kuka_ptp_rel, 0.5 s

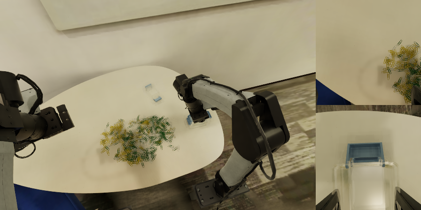R joints 9 101 69 -62 24 103, 301 -255 66, -1 -42 -91, -100 5 -2, 57. L joints 8 76 94 -81 -3 -5, 277 276 285, 43 12 -89, 24 -97 -1, 98. Camera 12 27 701, 52 -14 -84, -27 -96 0

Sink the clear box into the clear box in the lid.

R: PTP_REL {A1 0.21, A2 -0.56, A3 -0.23, A4 0.06, A5 0.39, A6 0.16}
R: GRIP(83.7)
L: PTP_REL {A1 -13.74, A2 1.51, A3 -4.53, A4 5.66, A5 -6.57, A6 -10.82}
L: GRIP(98.2)
